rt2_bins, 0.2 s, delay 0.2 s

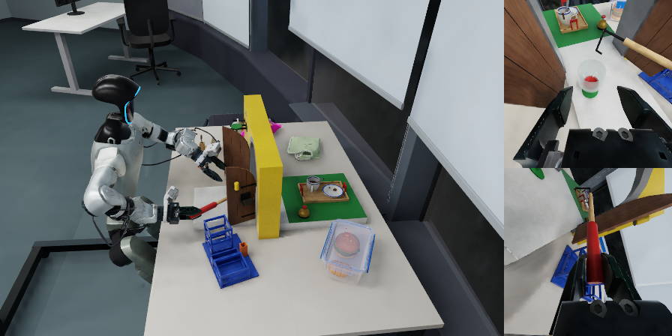R 261 -201 114, 97 15 -18, 22 -42 88, 18. L 344 -3 122, 76 -27 -59, -32 -95 1, 64. Camera 367 -1108 909, 6 82 -57, 100 -8 0

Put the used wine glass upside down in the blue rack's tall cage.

0 128 128 128 128 128 128 255 132 127 125 128 128 128 52
